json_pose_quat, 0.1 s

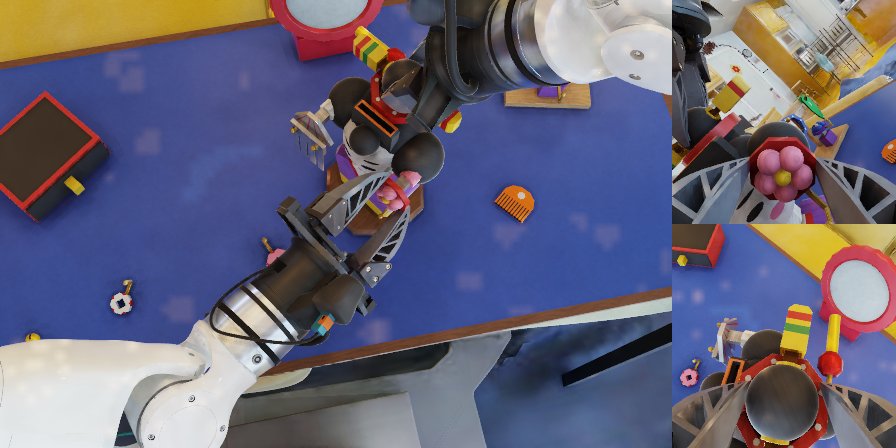R 425 -92 439, 38 42 -82, 75 -66 2, 45. L 334 -62 372, 59 -81 1, -57 -43 -70, 39. Camera 78 31 1036, 34 -5 -94, -15 -99 0
{"right": {"position": [0.425, -0.092, 0.439], "rotation": [0.115, -0.869, -0.397, -0.273], "gripper": 0.045}, "left": {"position": [0.334, -0.062, 0.372], "rotation": [0.056, 0.459, -0.533, 0.709], "gripper": 0.039}}

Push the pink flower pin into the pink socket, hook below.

{"right": {"position": [0.422, -0.090, 0.439], "rotation": [0.120, -0.868, -0.399, -0.270], "gripper": 0.000}, "left": {"rotation": [0.056, 0.459, -0.532, 0.709], "gripper": 0.000}}
